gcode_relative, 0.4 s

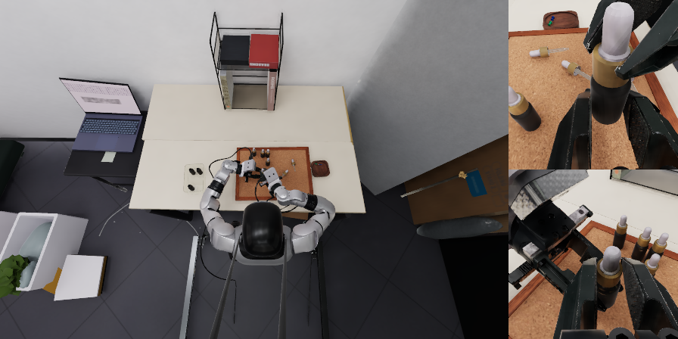R 303 -3 154, 79 48 -37, 53 -85 2, 19. L 305 -1 108, -6 -92 -38, -100 7 1, 22. Camera -28 23 1045, 36 2 -93, 1 -100 -1

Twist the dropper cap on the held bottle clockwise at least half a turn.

T1 G91 G1 X-0.6 Y0.1 Z0.9 A0.2 B-0.4 C-6.2 S6.1
T2 G91 G1 X0.1 Y0.0 Z0.0 A0.0 B0.0 C0.0 S0.0
